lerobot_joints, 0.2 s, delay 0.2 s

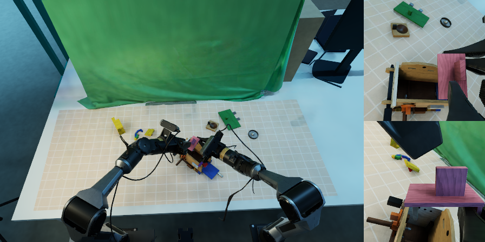R joints 28 91 -41 -33 -30 3, 358 -35 180, 67 67 -33, 75 -58 33, 4. L joints -31 83 -62 -50 35 42, 321 26 227, 39 -70 -60, -66 -67 35, 26. Camera -112 33 1027, 56 0 -83, -2 -100 -2
{"right_j1.pos": 28.5, "right_j2.pos": 91.5, "right_j3.pos": -41.4, "right_j4.pos": -33.4, "right_j5.pos": -30.1, "right_j6.pos": 3.3, "right_grip.pos": 4, "left_j1.pos": -30.7, "left_j2.pos": 83.5, "left_j3.pos": -62.5, "left_j4.pos": -50.0, "left_j5.pos": 34.6, "left_j6.pos": 41.6, "left_grip.pos": 26}

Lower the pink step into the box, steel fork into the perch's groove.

{"right_j1.pos": 28.5, "right_j2.pos": 91.5, "right_j3.pos": -41.4, "right_j4.pos": -33.4, "right_j5.pos": -30.1, "right_j6.pos": 3.3, "right_grip.pos": 0, "left_j1.pos": -32.6, "left_j2.pos": 86.5, "left_j3.pos": -63.0, "left_j4.pos": -52.3, "left_j5.pos": 31.7, "left_j6.pos": 43.6, "left_grip.pos": 27}
